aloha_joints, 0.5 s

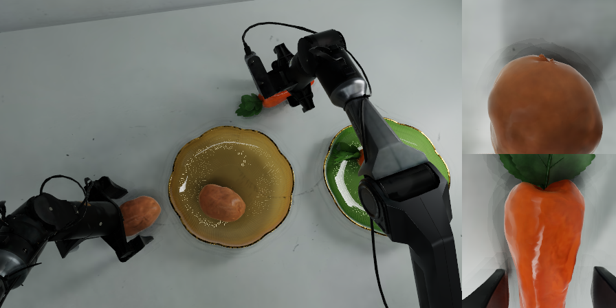R joints 11 146 -135 3 65 -97, 562 -187 26, 27 8 -96, 92 27 28, 51. L joints -7 102 -56 -38 40 -92, 332 163 37, 16 -40 -90, 92 38 0, 100. Camera 155 3 750, 35 -6 -93, -17 -99 0
[-0.122, 1.783, -0.972, -0.668, 0.692, -1.612, 0.99, 0.186, 2.555, -2.350, 0.050, 1.134, -1.688, 0.50]

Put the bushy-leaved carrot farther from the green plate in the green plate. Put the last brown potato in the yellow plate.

[-0.129, 1.801, -0.971, -0.671, 0.672, -1.609, 0.99, 0.187, 2.566, -2.358, 0.045, 1.141, -1.683, 0.49]
